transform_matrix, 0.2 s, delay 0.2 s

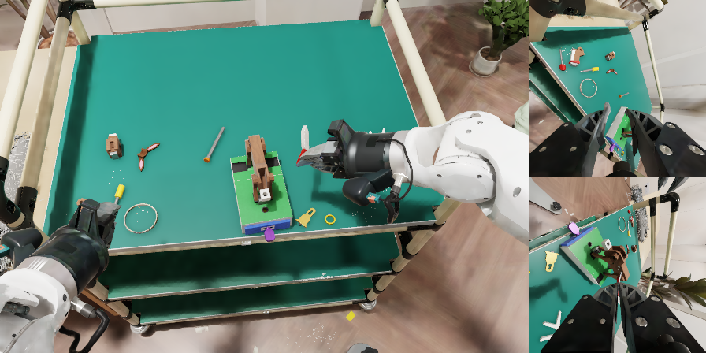R 550 -97 161, 41 72 -56, 26 50 83, 4. L 458 201 179, 78 -23 -58, 48 -38 79, 28. Camera 179 6 746, 51 -5 -86, -9 -100 1
right matrix: -0.872 0.263 0.413 0.550 0.489 0.497 0.716 -0.097 -0.017 0.827 -0.562 0.161; gripper: 0.004
left matrix: 0.403 0.480 0.779 0.458 0.895 -0.383 -0.228 0.201 0.189 0.790 -0.584 0.179; gripper: 0.028

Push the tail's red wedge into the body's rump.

right matrix: -0.933 0.007 0.361 0.550 0.335 0.394 0.856 -0.083 -0.136 0.919 -0.370 0.192; gripper: 0.000
left matrix: 0.243 0.581 0.777 0.457 0.967 -0.084 -0.239 0.192 -0.074 0.810 -0.582 0.184
